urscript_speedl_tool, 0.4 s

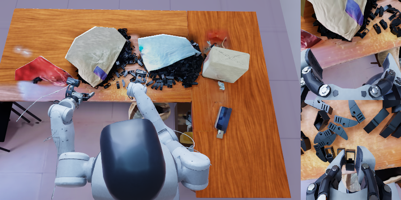R -53 1272 490, 4 90 43, 97 7 -24, 20. L -383 1138 427, 24 60 76, 96 -4 -27, 126. Camera 1323, 1 95 30, 100 -1 0

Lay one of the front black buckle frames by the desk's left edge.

speedl(in_tool([0.002, 0.004, -0.002, 0.01, 0.01, 0.00]), a=5) # right
rq_move(255) # right
speedl(in_tool([0.000, 0.000, 0.000, 0.00, 0.00, 0.00]), a=5) # left
rq_move(0) # left
